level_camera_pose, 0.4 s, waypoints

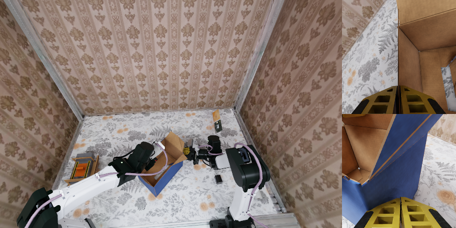R 55 797 438, -96 22 20, 21 2 98, 0. L -108 715 400, 20 64 74, 67 46 -58, 3. Camera 896, -1 74 67, 100 1 0
R514699359404522520521502598000 L473679350520564574567546442003

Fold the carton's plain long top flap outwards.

R514698359404521519520501598000 L473679350520564574567546442000
